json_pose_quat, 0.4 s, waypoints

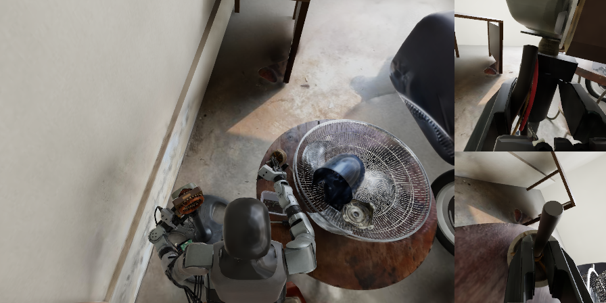R 436 -126 67, 95 19 -26, 32 -50 80, 9. L 231 226 67, 75 -66 5, -66 -74 12, 40. Camera -92 44 1149, 46 2 -89, 1 -100 -2
{"right": {"position": [0.436, -0.126, 0.067], "rotation": [0.234, 0.659, 0.439, 0.564], "gripper": 0.009}, "left": {"position": [0.231, 0.226, 0.067], "rotation": [0.294, 0.658, -0.203, 0.663], "gripper": 0.040}}

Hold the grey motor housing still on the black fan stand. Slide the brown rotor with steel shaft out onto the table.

{"right": {"position": [0.434, -0.128, 0.062], "rotation": [0.234, 0.662, 0.450, 0.552], "gripper": 0.041}, "left": {"gripper": 0.000}}
